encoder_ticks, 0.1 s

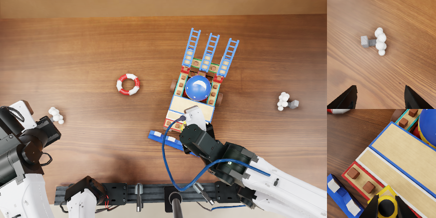R joints 55 62 32 -22 21 26, 210 -56 117, 62 25 -75, 37 -93 -1, 17. L joints 33 49 47 -53 0 1, 195 377 191, 48 30 -82, 53 -85 0, 45. Camera 61 29 780, 30 -1 -95, -2 -100 0
2674,2758,2411,1798,2285,2348,17,2419,2602,2580,1443,2045,2060,45

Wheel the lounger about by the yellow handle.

2666,2827,2461,1833,2269,2342,13,2419,2602,2580,1443,2045,2060,46
